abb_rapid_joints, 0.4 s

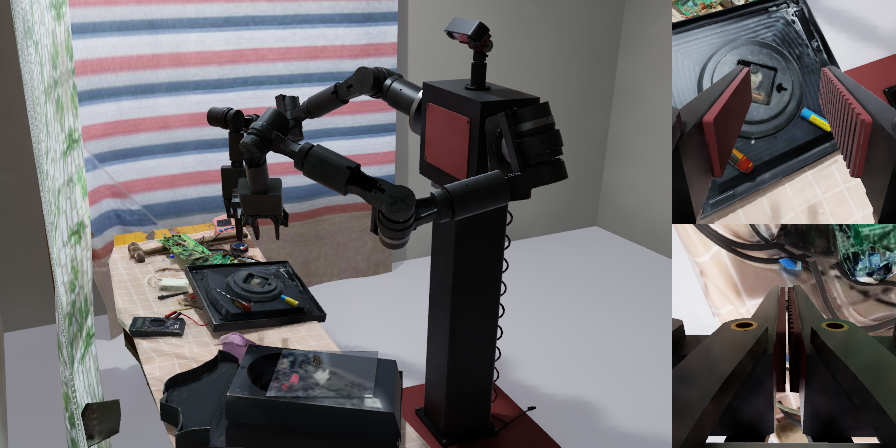R joints -70 43 95 -97 66 107 -38, 497 -393 63, 3 6 -100, 94 -33 0, 1. L joints 10 75 -57 -50 -91 89 60, 518 35 227, -22 -61 -76, -94 35 0, 42. Camera 936 1676 867, -32 -88 -34, -94 34 0
T_ROB_R: MoveAbsJ [-70.4,43.5,95.1,-97.4,65.7,107.2,-37.8], vmax, fine, tool0;
T_ROB_R: g_MoveTo 1.3;
T_ROB_L: MoveAbsJ [10.1,75.1,-57.0,-49.8,-90.8,89.4,59.5], vmax, fine, tool0;
T_ROB_L: g_MoveTo 41.6;

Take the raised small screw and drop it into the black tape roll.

T_ROB_R: MoveAbsJ [-71.1,40.9,95.4,-96.0,66.1,109.1,-38.9], vmax, fine, tool0;
T_ROB_R: g_MoveTo 0.0;
T_ROB_L: g_MoveTo 44.7;
